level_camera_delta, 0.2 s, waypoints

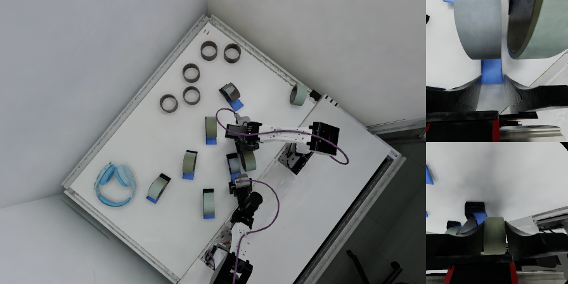R 160 1114 39, -2 99 -14, 98 5 21, 48. L 128 1159 -98, -15 58 80, 98 -1 19, 54. Camera 1184, 1 100 7, 100 -1 0

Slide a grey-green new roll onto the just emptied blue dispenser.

R500506493497502494482 L500500500500500500476
